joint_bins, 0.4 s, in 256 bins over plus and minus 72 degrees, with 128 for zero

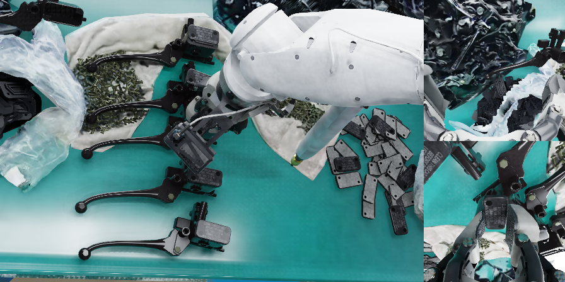R joints -156 83 114 -80 -44 -37 4, 439 -152 80, 0 0 -100, 77 63 0, 26. L joints 70 -76 -84 -105 72 0 -61, 556 240 226, 79 -14 -59, -17 -99 0, 120. Camera 152 186 858, 28 -39 -88, -13 -92 36

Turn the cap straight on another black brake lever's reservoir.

130 129 126 127 133 129 128 46 128 128 128 128 128 128 128 255
